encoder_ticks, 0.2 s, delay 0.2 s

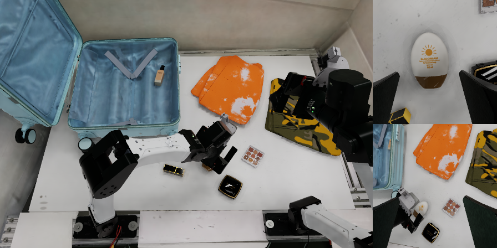R joints 18 54 80 -53 5 22, 250 -229 362, 88 19 -44, 6 -95 -30, 95. L joints -60 105 67 -21 -9 -15, 223 -42 49, 39 -36 -84, -67 -74 1, 91. Camera -180 37 955, 51 1 -86, -1 -100 -1
2248,2659,2961,1447,2100,2297,95,1362,3240,2808,1814,1947,1873,91

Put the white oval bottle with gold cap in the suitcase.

2248,2659,2961,1447,2100,2297,95,1358,3285,2812,1847,1921,1840,92
